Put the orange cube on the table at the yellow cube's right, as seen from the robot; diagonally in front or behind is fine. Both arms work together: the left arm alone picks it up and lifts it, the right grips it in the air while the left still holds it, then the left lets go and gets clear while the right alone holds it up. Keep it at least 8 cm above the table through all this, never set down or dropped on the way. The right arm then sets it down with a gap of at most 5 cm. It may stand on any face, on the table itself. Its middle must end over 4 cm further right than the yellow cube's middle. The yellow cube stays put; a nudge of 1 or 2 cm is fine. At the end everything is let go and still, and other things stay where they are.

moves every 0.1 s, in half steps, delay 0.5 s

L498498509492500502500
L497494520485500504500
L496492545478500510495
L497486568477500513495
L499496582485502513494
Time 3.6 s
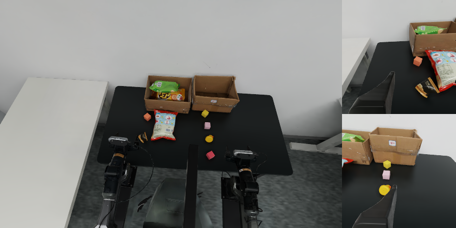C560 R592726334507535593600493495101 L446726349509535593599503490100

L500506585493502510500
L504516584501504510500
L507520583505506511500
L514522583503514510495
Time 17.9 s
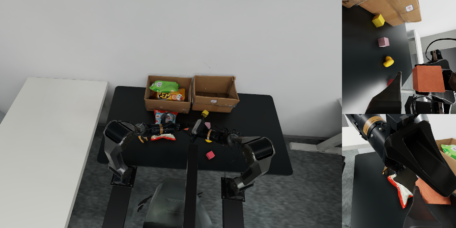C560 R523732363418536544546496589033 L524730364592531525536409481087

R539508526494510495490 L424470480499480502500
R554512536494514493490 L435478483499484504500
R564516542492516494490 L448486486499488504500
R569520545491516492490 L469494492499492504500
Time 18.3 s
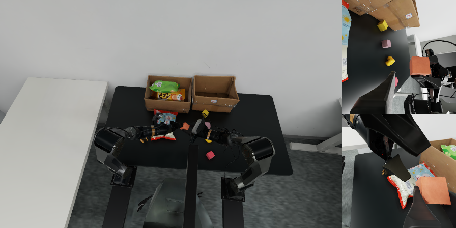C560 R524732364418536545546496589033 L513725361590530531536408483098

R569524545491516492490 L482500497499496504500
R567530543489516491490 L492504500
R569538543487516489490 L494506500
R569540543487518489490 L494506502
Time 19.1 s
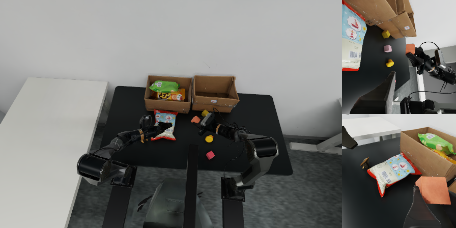C560 R541734376428543555560497580033 L500718357586529541537408487098

R565552539485516492490
R562556536485516492490
R562558536485516492490
R562560536485516490490
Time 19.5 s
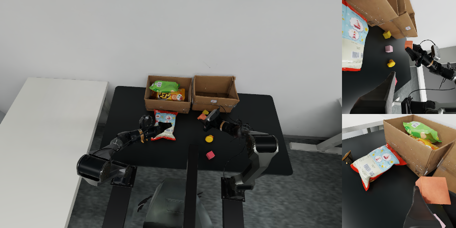C560 R552739384437550560567497574033 L499718357586530542538409487098

R562562534485514490490
R561564532485514492490
R559568531485514492490
R554572528485514492490
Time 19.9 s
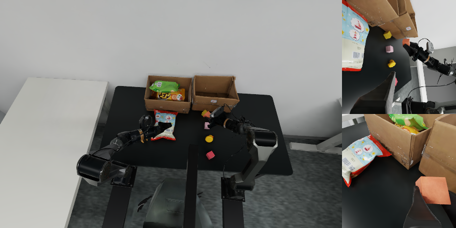C560 R563746391445556562574498568033 L499718357585530542539409487098

R548572523485514492490
R535556515488510495490
R526552509491508496490
R521548507491506498490
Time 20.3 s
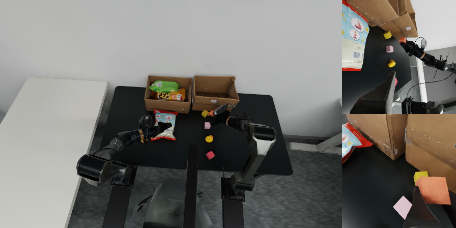C560 R572754397453562562579499561033 L499718357585530542539409487098

R518546505491504498490
R518542505493504498490
R515536502493504498490
R510534499496504499490
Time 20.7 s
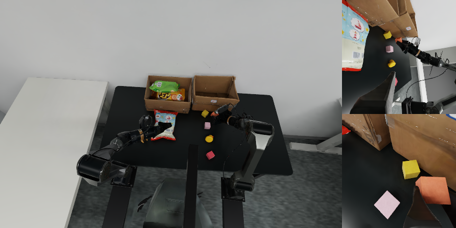C560 R579763401459568561582499557033 L499718357585530542539409487098

R510530499
R510530499496502499490
R508528500
R508526500
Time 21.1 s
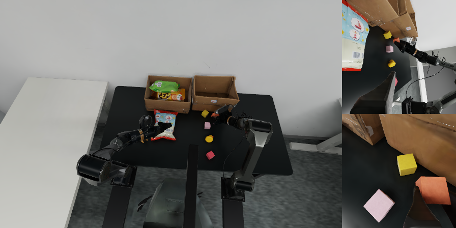C560 R581768403461570560584500555033 L499718357585530542539409487098

R505522496
R505518496
R503514497
R503512497
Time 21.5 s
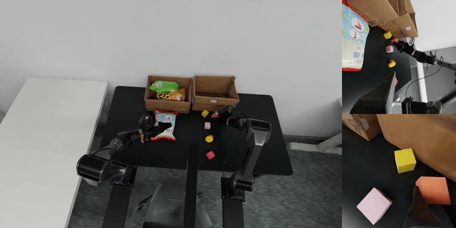C560 R582771403462571559584500554033 L499718357585530542539409487098

R503512497
R503512497
R503508497
R503504497
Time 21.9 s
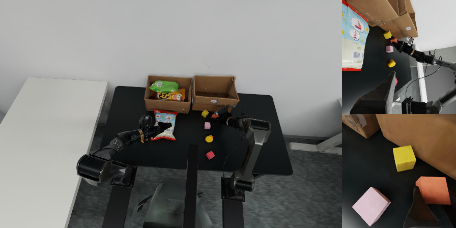C560 R582773403462571559584500554033 L499718357585530542539409487098

hold
hold
hold
hold
R498504499
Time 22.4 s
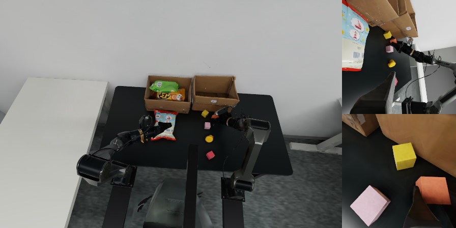C560 R582774403462572559584501554033 L499718357585530542539409487098

R499508498
R498506499500500500529
R498504501500500500529
R498500501500500500524
R498500499500500500505
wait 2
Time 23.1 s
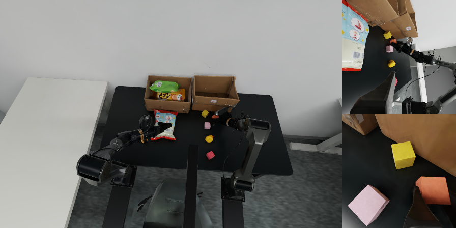C560 R583775403462572559584501554035 L499718357585530542539409487098

hold
R502484491
R506468486502502499500
R510436478508504498500
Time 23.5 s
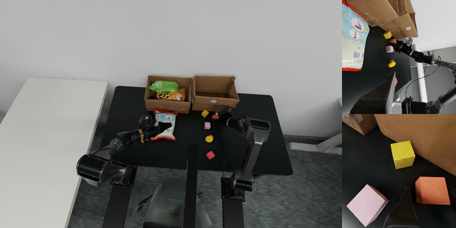C560 R583775403463572559585500553060 L499718357585530542539409487098

R518410474512506499500
R520396475516506497500
R521390477518506497500
R515406481517504495500
R510424485513504496500
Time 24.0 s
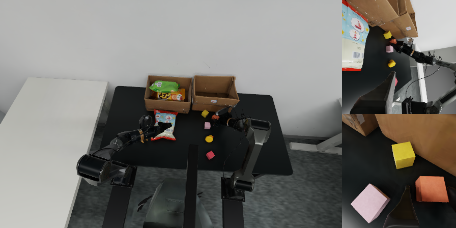C560 R583773402463571559585500553060 L499718357585530542539409487098

R507458490508502498500
R506480492
R505492494
R503496495
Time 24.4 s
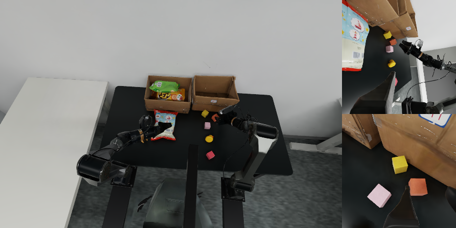C560 R586757399466566567587494550060 L499718357585530542539409487098

R501494496
R503494495
R503496497
hold
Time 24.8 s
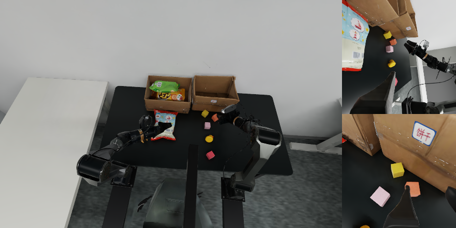C560 R587750398468563570587491548060 L499718357585530542539409487098

hold
hold
hold
hold
hold
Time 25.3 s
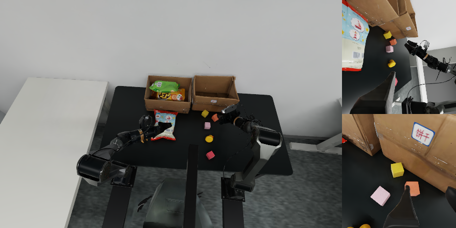C560 R587750397468563570587491548060 L499718357585530542539409487098

hold
hold
hold
hold
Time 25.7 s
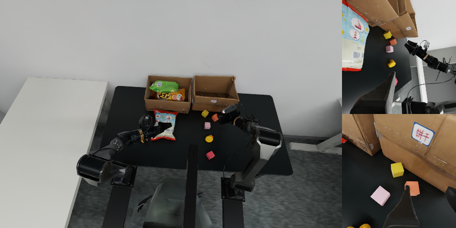C560 R587749397468563570587491548060 L499718357585530542539409487098

hold
hold
hold
hold
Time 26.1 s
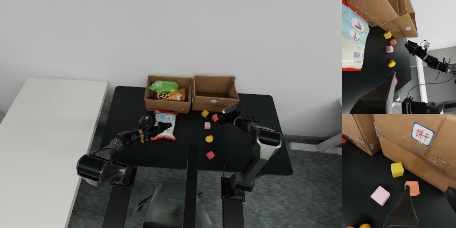C560 R587749397468563570587491548060 L499718357585530542539409487098

done
